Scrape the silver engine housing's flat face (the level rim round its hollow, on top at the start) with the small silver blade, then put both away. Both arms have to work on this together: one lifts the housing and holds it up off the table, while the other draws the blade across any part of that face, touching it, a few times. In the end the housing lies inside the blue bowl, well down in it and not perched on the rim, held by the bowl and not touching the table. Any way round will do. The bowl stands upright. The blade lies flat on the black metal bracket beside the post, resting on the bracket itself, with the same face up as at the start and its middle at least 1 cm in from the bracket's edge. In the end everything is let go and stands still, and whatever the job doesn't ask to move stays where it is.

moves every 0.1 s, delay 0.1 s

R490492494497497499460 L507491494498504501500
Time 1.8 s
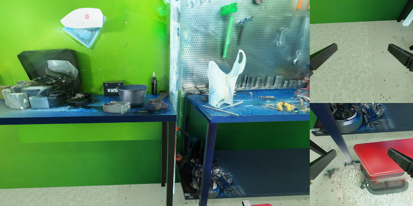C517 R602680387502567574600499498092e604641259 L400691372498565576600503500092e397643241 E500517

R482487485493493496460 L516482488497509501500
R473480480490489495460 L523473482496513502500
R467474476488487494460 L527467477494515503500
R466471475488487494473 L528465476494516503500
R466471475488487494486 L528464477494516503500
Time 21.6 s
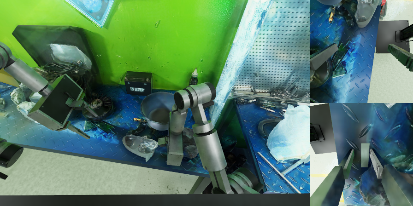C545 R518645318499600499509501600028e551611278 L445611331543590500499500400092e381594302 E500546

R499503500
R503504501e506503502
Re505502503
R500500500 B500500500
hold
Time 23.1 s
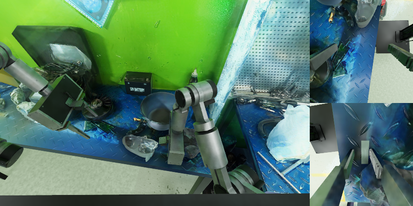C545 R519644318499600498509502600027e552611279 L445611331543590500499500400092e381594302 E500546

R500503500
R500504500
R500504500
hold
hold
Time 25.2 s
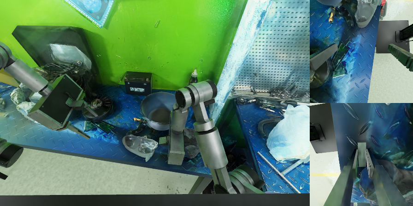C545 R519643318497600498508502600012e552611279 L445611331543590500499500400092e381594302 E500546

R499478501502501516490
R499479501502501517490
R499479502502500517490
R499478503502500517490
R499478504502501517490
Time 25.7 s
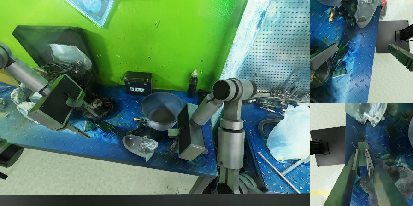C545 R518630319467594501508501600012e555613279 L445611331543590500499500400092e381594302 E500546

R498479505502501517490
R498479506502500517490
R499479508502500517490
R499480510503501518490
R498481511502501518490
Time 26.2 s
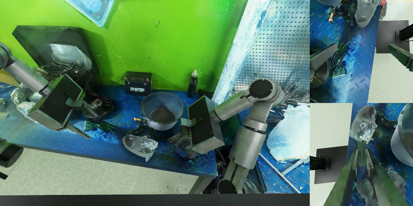C545 R517619322438578504508501600012e555613279 L445611331543590500499500400092e381594302 E500546

R498481512502500517490
R498482514502500517490
R499486512501500514490e506503501
R499489510501500511490e506503501
R500495505501501506490
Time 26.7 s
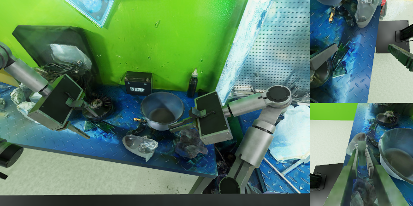C545 R516609328417556507508500600012e557613279 L445611331543590500499500400092e381595302 E500546

hold
hold
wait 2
L512506501499503499500e507503501
L541519501498512498500e527507506
L570534498498520498500e548509509
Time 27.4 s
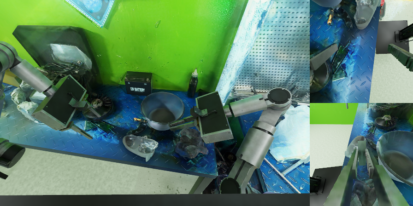C545 R516609329416553507509500600013e557613279 L450614331544590497493499400092e385595302 E500546

L584542493499524500500e558508508
L576539488502523501500e555504505
L549525490503515501500e536503501
L519510496501505500500e514501500
L503502499
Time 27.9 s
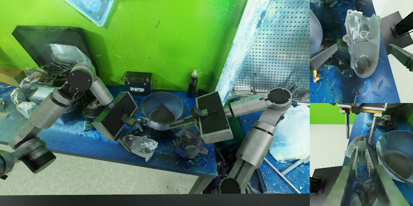C545 R516609329416553507509500600013e557613279 L484631328539590482459500409092e408598306 E500546

hold
hold
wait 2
L503502500
L505504500500501500500
L505505500
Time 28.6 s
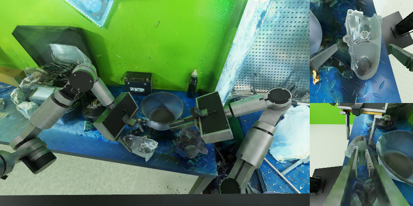C545 R516609329416553507509500600013e557613279 L485632328540590482459500409092e408599306 E500546

L503503500
L502503499500501500500
L503504499
L503505499
L502505499
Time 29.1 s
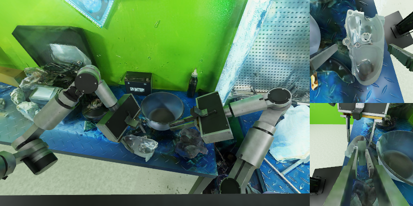C545 R516609329416553507509500600013e557613279 L486634328539590482458500409092e409599305 E500546

L502504499500501500500
L502503499
L501503499
L501503499
L502503499
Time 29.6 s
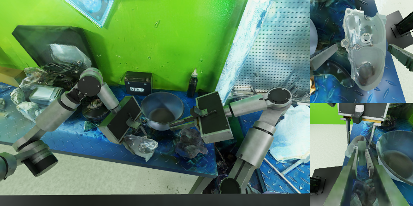C545 R516609329416553507509500600013e557613279 L487636328539590481457500410092e410600305 E500546

L502504499500501500500
L501504499
L501503500
L502502500
L502503499
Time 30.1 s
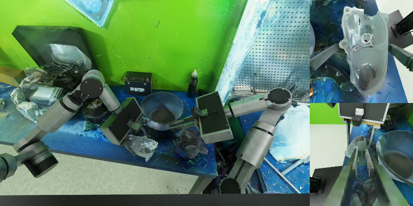C545 R516609329416553507509500600013e557613279 L488638327539590481457500410092e410601304 E500546

L501503499
L501502499500501501500
hold
hold
hold
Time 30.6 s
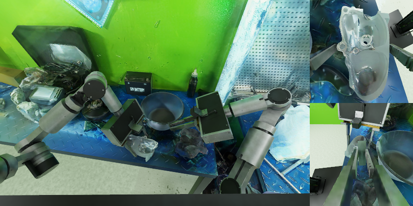C545 R516609329416553507509500600013e557613279 L489639327538590480456499410092e411601304 E500546

hold
L500500500500500500460
L500500500500500500460
L500500500500500500460
L500500500500500500460
L500500500500500500460
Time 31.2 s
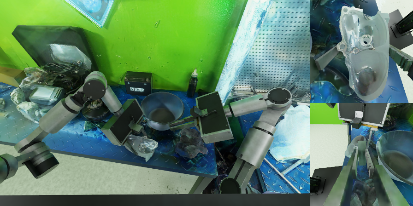C545 R516609329416553507509500600013e557613279 L489639327538590480456499410080e411601304 E500546

L500500500500500500460
R493495504500500499490 L500490500
R487489508 L500479500
R481483510500499499490 L500468501500493499490
R477480512500499498490 L501460502500486499490
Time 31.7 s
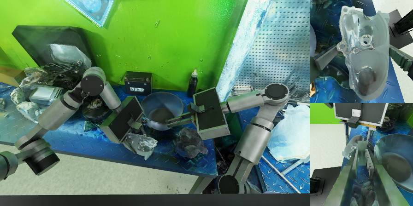C545 R513605331416554508509500600013e555611281 L488633327538591481458499409080e411598306 E500546

R476479513500500498490 L502459503501485500490
R475479513499500498490 L503459504501485500490
R475479514 L505460507500485499490
R476478514500500498490 L507461510500485499490
R480482511e500485513 L508469511501488500490
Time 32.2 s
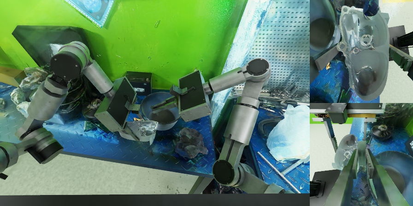C545 R499594339418557507509501600012e551601288 L490612329542590493487499401080e415591310 E500546

R484486508500499499490e503490512 L509476512501490500490
R493493504 L505488507500495500490
R499498501 L501497501
hold
hold
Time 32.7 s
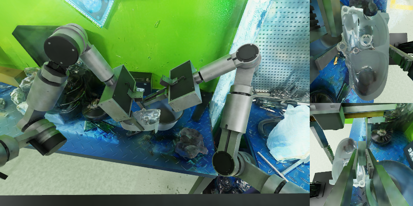C545 R493589341419558506508501600012e550596292 L492604333543590499498500400080e418584312 E500546

hold
R499502500
R498503500
R498504500501501499490
R499504500
R499502500
R499503500e507505502
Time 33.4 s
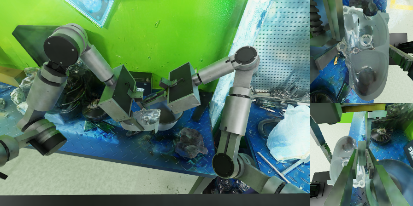C545 R493591341419559507509501600013e550597291 L492604333543590499498500400080e418584312 E500546

R499504500e508506502
R499504501
R498503500
R499502500
R500503500
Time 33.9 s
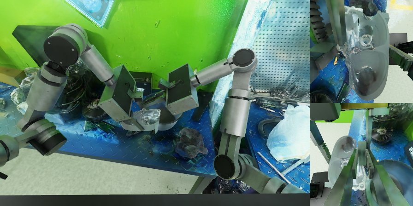C545 R492592341419559507509500600013e552599291 L492604333543590499498500400080e418584312 E500546

R500504500
R500504500
R500504500
R500500500
R500500500
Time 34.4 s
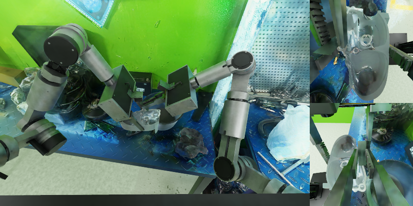C545 R492594341419558507509500600013e552600290 L492604333543590499498500400080e418585312 E500546

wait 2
R506500500
R512501500
R514501501
R510501501
R510501499
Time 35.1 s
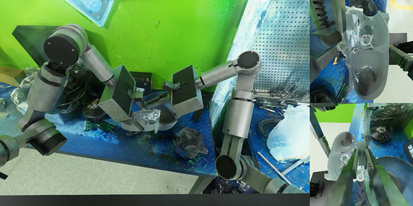C545 R496593341419558507509500600013e554600291 L492604333543590499498500400080e418585312 E500546

R512500497
R513500497
R508500498
R503496499
R502493500
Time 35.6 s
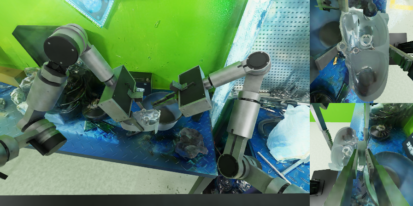C545 R501593340419558507509500600013e556601292 L492604333543590499498499400080e418585312 E500546

R499500500
R497508500
R492506502
R488502503
R488501503
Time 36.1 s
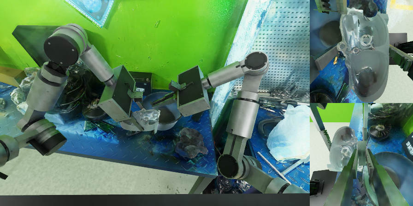C545 R500594341419558508509500600012e555601291 L492604333542591499499500400080e418585312 E500546

R487500501
R486501499
R486501499
R492501500
R504500500e507503503
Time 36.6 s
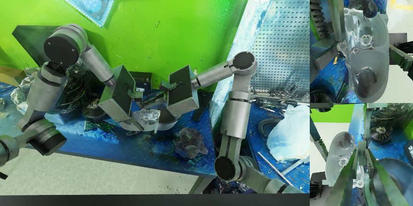C545 R493594342419558508509500600013e553600290 L492604333542591499498500400080e418585312 E500546

R511500500e511504505
R514501501
R510501500
R510500499
R512500497
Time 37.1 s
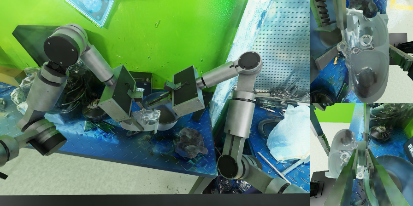C545 R497594341419558507509500600013e556601292 L492604333543590499498500400080e418585312 E500546

R513501497
R508500498
R503496499
R501492500
R499500500
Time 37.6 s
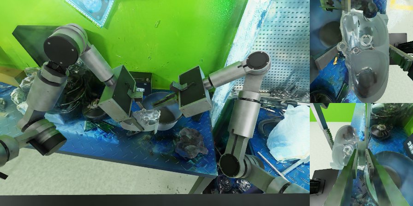C545 R501593340419559507508500600013e557602292 L492604333543590499498500400080e418585312 E500546

R497508500
R492506502
R488501503
R488501502
R487501501
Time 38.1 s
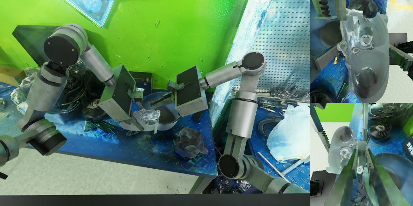C545 R498594342419558508509500600013e556602292 L492604333542591499498500400080e418585312 E500546

R486500500
R486500499
R492501499
R503500500
R511500500
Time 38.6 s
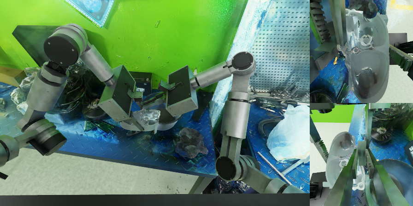C545 R492594341419558507509500600013e554601291 L492604333543590499498500400080e418585312 E500546

R514501500
R510501501
R509500499
R512500497
R514501497
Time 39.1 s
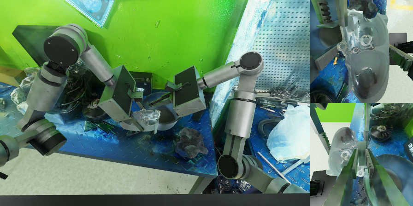C545 R498594341419558507508500600013e556602292 L492604333543590499498500400080e418585312 E500546

R508500498
R502496499
R501492500
R499499500
R498507500
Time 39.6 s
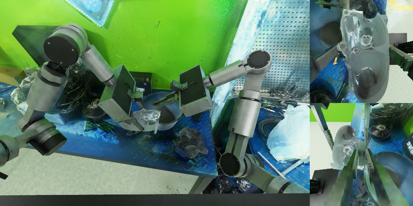C545 R501593340419559507509500600013e557601293 L492604333543590499498500400080e418585312 E500546

R498507500
R495503501
R493500502
R493500502
R494500501
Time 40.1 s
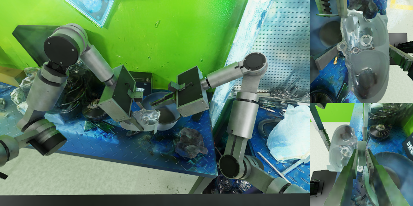C545 R499595341419558508509500600013e557602292 L492604333542591499498500400080e418585312 E500546

R495500501
R495500501
R497501500
R497501500
R496500500
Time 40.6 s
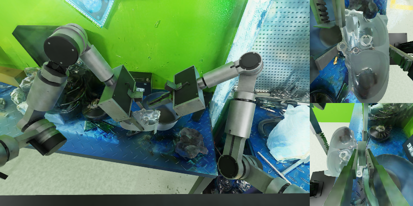C545 R497594342419558508509500600013e556602292 L492604333542591499498500400080e418585312 E500546

R496500500
R496500500
R496500500
R496501499
R496501499
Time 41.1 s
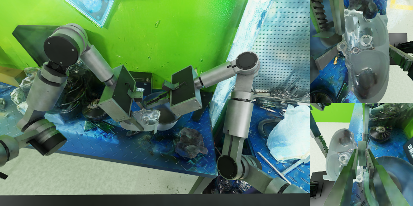C545 R495594342419558508509499600013e555601291 L492604333542591499498500400080e418585312 E500546

R496500500
R496500500
R496501499
R496501499
R497500500
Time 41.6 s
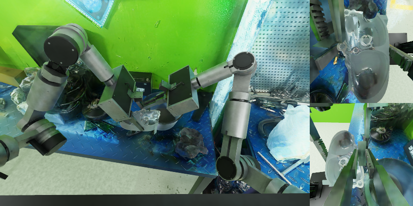C545 R493594342419558508509499600013e554601291 L492604333542591499498500400080e418585312 E500546

hold
hold
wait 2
R512492497
R523483495500501500490
R529478495500510500490
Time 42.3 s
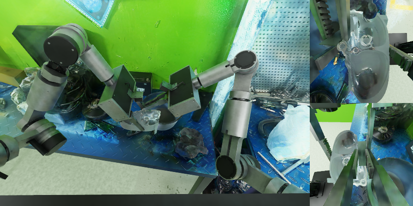C545 R495593340419559507509501600013e554600291 L492604333543590499498500400080e418585312 E500546

R532477494500517499490
R533477493500517499490
R534477493500517499490
R534477493500518499490
R533477493500518499490
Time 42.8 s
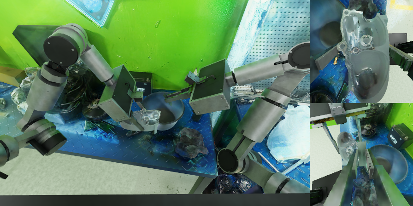C545 R513580337426560530538501592013e555597295 L492604333543590499498500400080e418585312 E500546

R533477494500518499490
R534477494501518498490
R519486496501510499490e510486514
R504496499e506497505
hold
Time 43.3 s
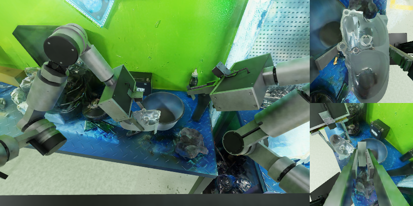C545 R528570334438561548561500579013e558588302 L492604333543590499498500400080e418584312 E500546

hold
hold
L504499504500498499490e502499500
L512499513499495498490e506495501
L522498525499492498490e512490502
L528498535499490498490e518485502
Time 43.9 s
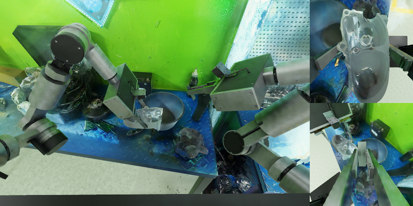C545 R528570334438561548561500579013e558588302 L496603337544590500503499400080e420583312 E500546

L530500541500489498490e520483502
L528503543501488499490e520482501
L524504541502488500490e520482500
L518505536502490500490e517484499
L512504528502493500490e514488499
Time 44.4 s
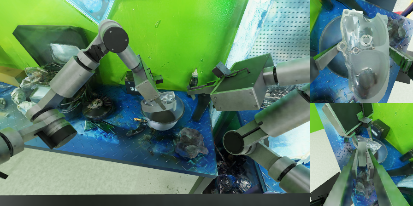C545 R528570334438561548561500579013e558588302 L509605359545589511525499403080e430575313 E500546

L507502516502496501490e509492499
L503501505e503496500
hold
hold
hold
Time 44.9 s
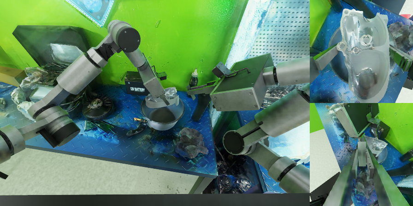C545 R528570334438561548561500579013e558588302 L512606365543589515530502405080e433573313 E500546

hold
L500525503e494514499
L500573503e484540494
L499583497e483545491
L498542496e491522495
L500507500
hold
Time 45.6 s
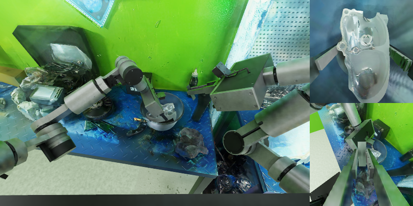C545 R528570334438561548561500579013e558588302 L512631365543589515530501405080e428585310 E500546

hold
hold
L500501499
L500503500
L500504500
L500502500
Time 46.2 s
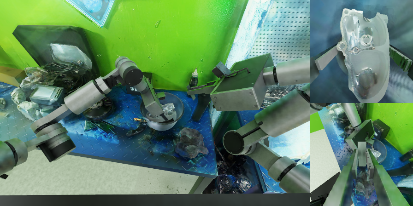C545 R528570334438561548561500579013e558588302 L512632365543589515530501405080e428585310 E500546

L500503500
L500504500
L500504500
L500502500
L500502499
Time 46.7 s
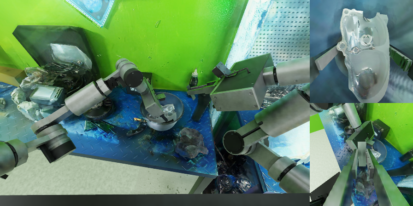C545 R528570334438561548561500579013e558588302 L512633365543589515530501405080e428586310 E500546

L500504499
L500505500
L500503500
L500502500
L500504500
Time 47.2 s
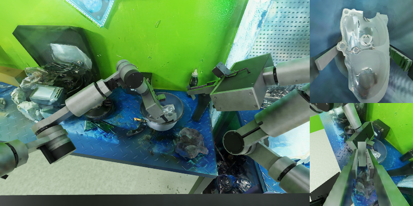C545 R528570334438561548561500579013e558588302 L512634365544589515530502405080e428586310 E500546

L500505499
L500500500
L500500500
hold
hold
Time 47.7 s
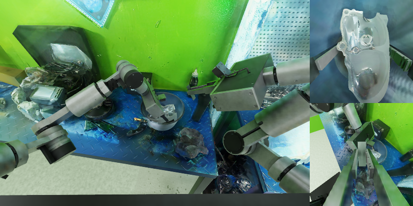C545 R528570334438561548561500579013e558588302 L513634366544588516530502405080e428586310 E500546

L500501500500500500514
L499501500500500500512
L499501500500500500509
hold
hold
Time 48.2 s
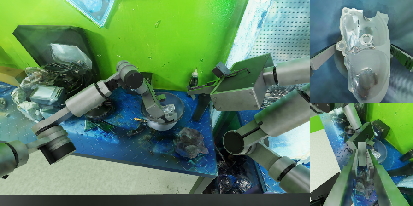C545 R528570334438561548561500579013e558588302 L513635366544588515530502405091e428586310 E500546

hold
L497488498
L493477497
L488467495
L483459493
L479458491
L477460489
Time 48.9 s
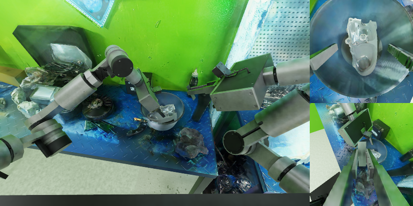C545 R528570334438561548561500579013e558588302 L507619362544588515530502405091e424582312 E500546

L475463487
L474464486
L475469486e494496502
L477473487e497498501
L487486493
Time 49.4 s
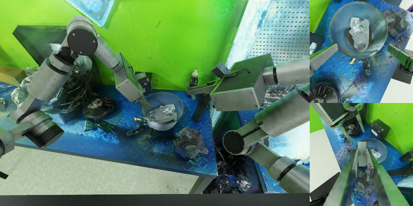C545 R528570334438561548561500579013e558588302 L493600355544588516530502405091e417578314 E500546

L497496499
hold
hold
R500501504498501500490e501500500
R501505513494505502490e502501500
R504511524488510504490e503504499
